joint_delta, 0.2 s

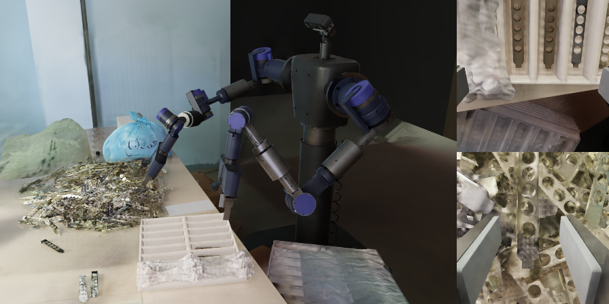R joints 165 -85 -145 -46 23 99 60, 689 -176 75, 41 -35 -84, -35 -91 21, 38. L joints 41 79 -77 -98 -25 133 -26, 525 383 175, 14 -3 -99, -18 -98 0, 85. Camera 979 1676 879, -32 -88 -34, -94 34 0

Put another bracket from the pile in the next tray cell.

R496499499505499491502499 L503502503501501497500501
